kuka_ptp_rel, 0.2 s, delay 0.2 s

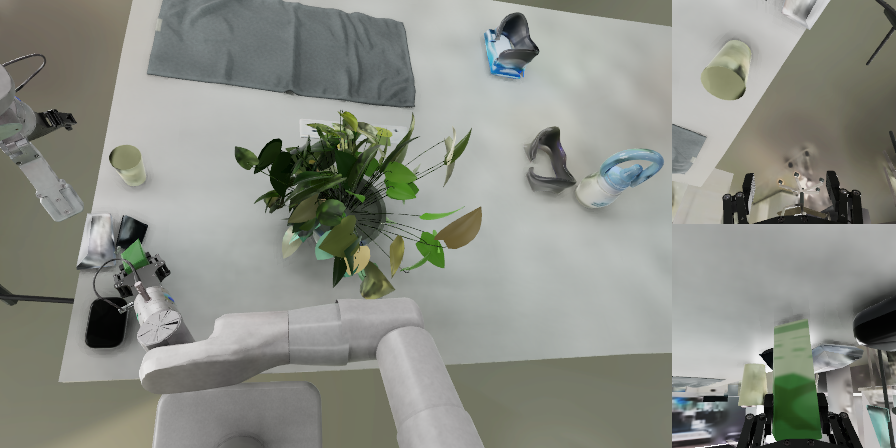R joints 56 -1 -94 -89 -89 -15 63, 405 189 84, 66 39 -65, -51 86 0, 41. L joints -114 43 126 -76 15 -19 -57, 597 331 215, 45 16 -88, -50 86 -10, 69. Camera 153 -17 874, 39 -20 -90, -6 -98 19

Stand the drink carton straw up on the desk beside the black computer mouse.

R: PTP_REL {A1 -0.02, A2 -0.05, A3 0.01, A4 0.04, A5 -0.12, A6 -0.02, A7 0.10}
R: GRIP(69.8)
L: GRIP(69.6)
